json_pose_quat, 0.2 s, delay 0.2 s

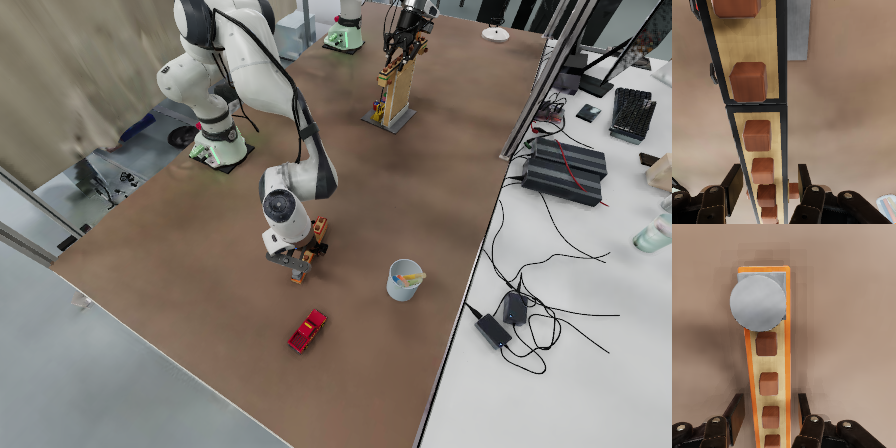R 531 -757 16, -5 25 -97, -99 -16 0, 50. L 485 -64 271, -5 -50 -86, 99 -12 1, 50. Camera 850 -1135 850, -29 50 -82, 87 49 -1
{"right": {"position": [0.531, -0.757, 0.016], "rotation": [0.081, -0.757, 0.641, 0.098], "gripper": 0.050}, "left": {"position": [0.485, -0.064, 0.271], "rotation": [0.177, 0.723, 0.640, -0.191], "gripper": 0.050}}

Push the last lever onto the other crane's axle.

{"right": {"position": [0.531, -0.756, 0.018], "rotation": [0.082, -0.756, 0.642, 0.100]}, "left": {"rotation": [0.177, 0.724, 0.639, -0.191], "gripper": 0.049}}
